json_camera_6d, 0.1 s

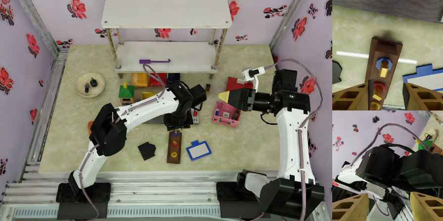R 174 -44 719, -96 -16 22, 23 -5 97, 41. L 45 69 936, 0 48 88, 99 -12 6, 32. Camera 952, 0 -49 -87
{"right": {"position": [0.174, -0.044, 0.719], "rotation": [0.148, -0.985, -0.089, 0.228, -0.053, 0.972], "gripper": 0.041}, "left": {"position": [0.045, 0.069, 0.936], "rotation": [-0.138, -0.867, 0.478, 0.990, -0.123, 0.064], "gripper": 0.032}}

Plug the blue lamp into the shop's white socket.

{"right": {"position": [0.173, -0.044, 0.719], "rotation": [0.148, -0.985, -0.089, 0.227, -0.054, 0.972], "gripper": 0.040}, "left": {"position": [0.041, 0.070, 0.935], "rotation": [-0.138, -0.866, 0.481, 0.990, -0.116, 0.074], "gripper": 0.032}}
